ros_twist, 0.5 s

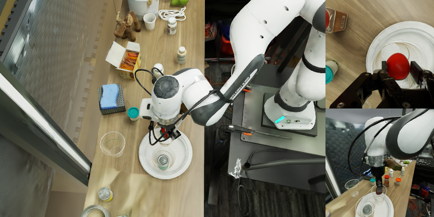R 473 263 118, -1 -2 -100, -76 65 0, 40. Camera 406 638 1105, 9 -42 -90, -98 -22 0

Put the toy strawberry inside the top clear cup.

twist: {linear: {x: 0.001, y: -0.001, z: -0.031}, angular: {x: 0.00, y: 0.00, z: 0.00}}
gripper: {position: 0.025}
